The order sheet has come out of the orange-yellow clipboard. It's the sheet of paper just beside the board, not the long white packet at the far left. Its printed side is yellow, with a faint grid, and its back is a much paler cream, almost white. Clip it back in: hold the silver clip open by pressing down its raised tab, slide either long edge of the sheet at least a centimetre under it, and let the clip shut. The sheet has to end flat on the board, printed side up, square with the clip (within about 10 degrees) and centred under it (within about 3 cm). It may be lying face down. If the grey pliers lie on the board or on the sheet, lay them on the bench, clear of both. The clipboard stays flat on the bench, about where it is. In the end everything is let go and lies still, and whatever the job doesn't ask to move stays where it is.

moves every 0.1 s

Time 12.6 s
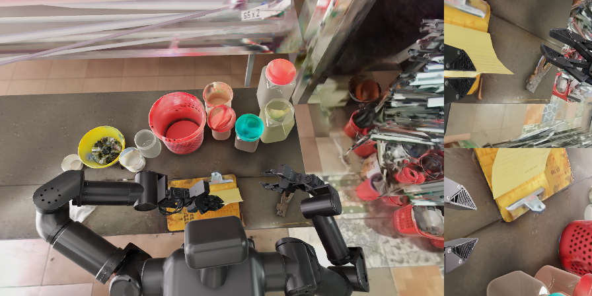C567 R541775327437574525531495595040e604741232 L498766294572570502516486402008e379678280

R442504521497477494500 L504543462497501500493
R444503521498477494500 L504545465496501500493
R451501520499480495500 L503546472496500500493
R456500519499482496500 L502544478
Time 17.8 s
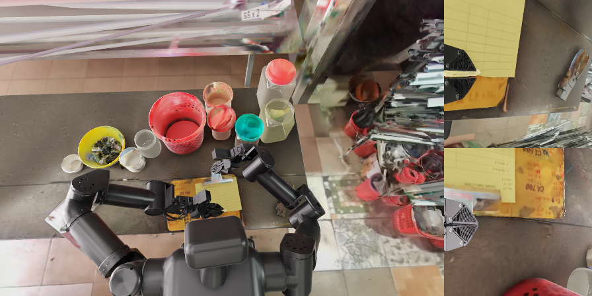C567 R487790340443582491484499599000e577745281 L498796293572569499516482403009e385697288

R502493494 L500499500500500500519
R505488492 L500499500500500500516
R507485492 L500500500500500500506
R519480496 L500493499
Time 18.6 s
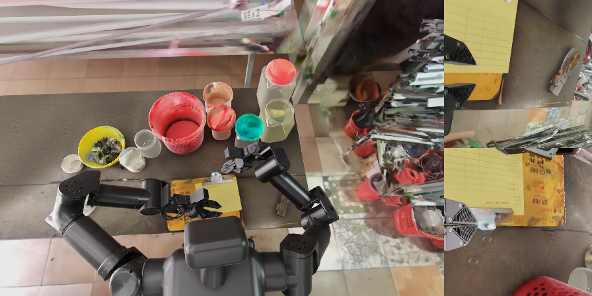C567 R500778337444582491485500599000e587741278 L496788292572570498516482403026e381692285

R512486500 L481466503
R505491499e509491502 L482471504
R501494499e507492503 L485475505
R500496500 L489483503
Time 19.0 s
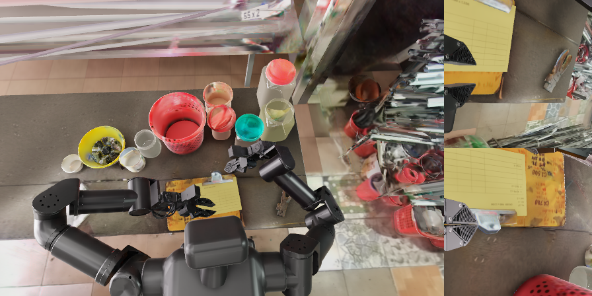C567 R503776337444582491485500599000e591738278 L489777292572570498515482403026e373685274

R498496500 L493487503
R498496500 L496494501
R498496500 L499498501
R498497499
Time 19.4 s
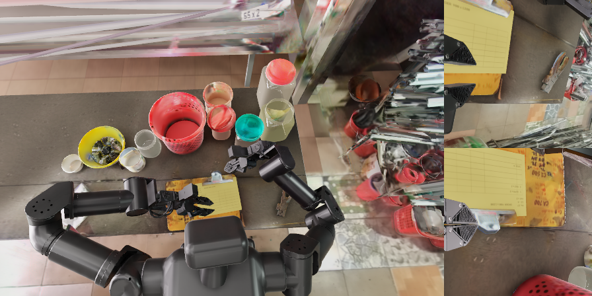C567 R503775337443582491484500599000e591738278 L487773293572569500516483403026e371684271

R499498500
hold
hold
hold
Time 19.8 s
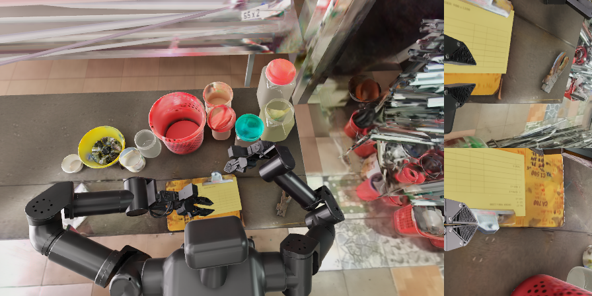C567 R503775337443582491484500599000e591738278 L487773293572569500516483403026e371684271

hold
hold
hold
hold
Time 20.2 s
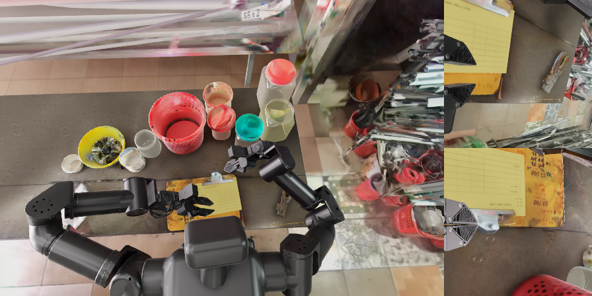C567 R503775337443582491484500599000e591738278 L487773293572569499516483403026e371684271

hold
hold
hold
hold
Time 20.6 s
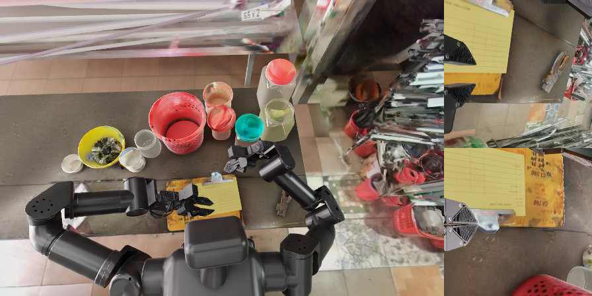C567 R503775337443582491484500599000e591738278 L487773293572569499516483403026e371684271

hold
hold
hold
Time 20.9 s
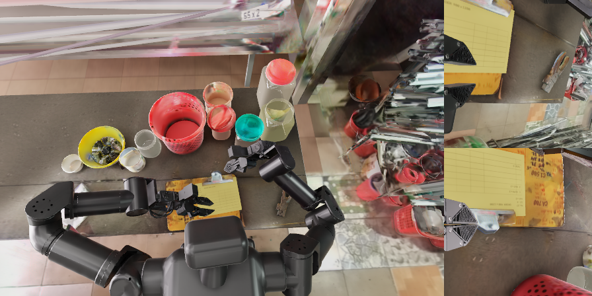C567 R503775337443582491484500599000e591738278 L487773293572569499516483403026e371684271

hold
hold
hold
hold
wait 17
done
